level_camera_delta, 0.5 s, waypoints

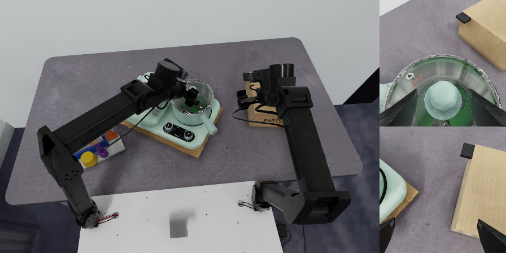R 216 626 478, -14 77 63, 98 0 22, 87. L -7 625 512, 53 61 60, 75 0 -66, 55. Camera 865, -1 87 50, 100 1 0

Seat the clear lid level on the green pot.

R500500500500500500501 L488495485498500502501
